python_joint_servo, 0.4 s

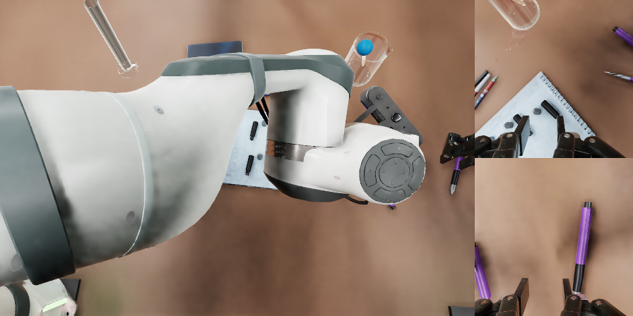R joints 6 -1 11 -158 0 156 32, 375 -409 71, 0 0 -100, -27 -96 0, 39. L joints -68 32 5 -101 38 146 -46, 380 -107 145, 48 -12 -87, -67 -69 -27, 32. Camera 111 90 748, 33 2 -94, 6 -100 0
right.servo_j([0.107, -0.024, 0.194, -2.749, -0.002, 2.721, 0.556])
right.gripper.move(0.039)
left.servo_j([-1.191, 0.557, 0.079, -1.755, 0.666, 2.547, -0.802])
left.gripper.move(0.032)

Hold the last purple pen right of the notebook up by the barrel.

right.servo_j([0.046, -0.081, 0.143, -2.819, 0.013, 2.741, 0.504])
right.gripper.move(0.038)
left.servo_j([-1.040, 0.478, -0.082, -1.804, 0.518, 2.548, -0.369])
